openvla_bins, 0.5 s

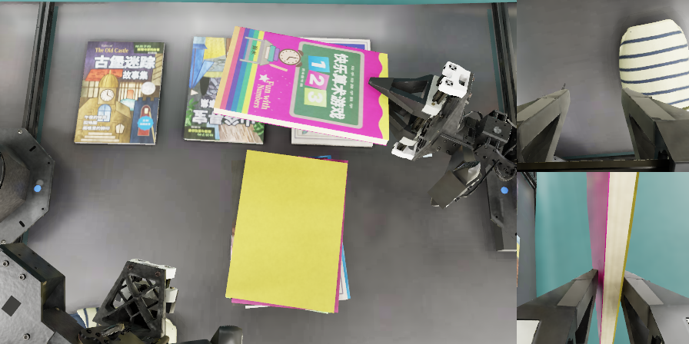R 163 -111 648, -91 -41 6, 18 -52 -83, 13. L -122 179 556, 8 13 99, -22 97 -11, 37. Camera 809, -2 -25 -97

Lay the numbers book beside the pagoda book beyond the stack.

160 116 158 109 166 188 0 128 128 128 128 128 128 151
